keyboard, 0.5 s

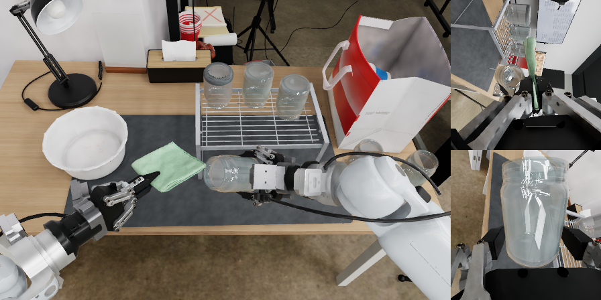R 55 630 389, -66 62 43, 4 -55 84, 75. L -103 531 320, 67 15 73, -3 -97 23, 6. Camera 857, 3 81 58, 100 -4 0

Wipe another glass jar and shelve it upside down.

R> a33 r12 w3 i4 q10 l18 x40 L> x6
